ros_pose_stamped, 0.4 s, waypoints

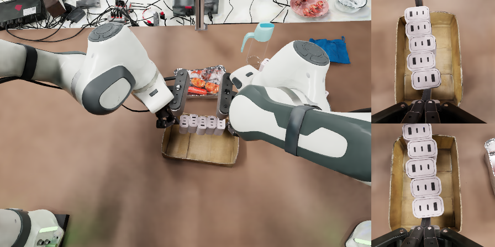R 323 -91 157, 6 29 -95, 99 -15 1, 0. L 332 78 174, -4 -29 -96, -99 15 0, 0. Camera 7 0 782, 46 7 -89, 4 -100 -5
right_pose: {position: {x: 0.3231, y: -0.0909, z: 0.1568}, orientation: {x: -0.748, y: -0.646, z: -0.119, w: 0.093}}
right_gripper: {position: 0.0000}
left_pose: {position: {x: 0.3318, y: 0.0779, z: 0.1736}, orientation: {x: 0.644, y: -0.751, z: 0.097, w: 0.111}}
left_gripper: {position: 0.0000}

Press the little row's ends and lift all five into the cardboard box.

right_pose: {position: {x: 0.3213, y: -0.0723, z: 0.1763}, orientation: {x: -0.743, y: -0.646, z: -0.133, w: 0.114}}
left_pose: {position: {x: 0.3348, y: 0.0450, z: 0.1762}, orientation: {x: 0.644, y: -0.745, z: 0.114, w: 0.131}}
